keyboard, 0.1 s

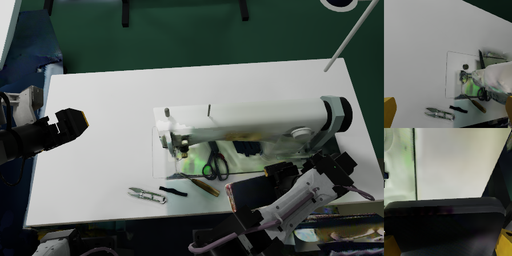R 223 779 165, -22 96 17, 25 23 -94, 74. L -282 592 263, 37 74 57, 85 -51 11, 94. Camera 885, 0 91 41, 100 0 0

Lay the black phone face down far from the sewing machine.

R> a13 r5 w3 i1 q2 j1 x14 L> d6 s2 l2
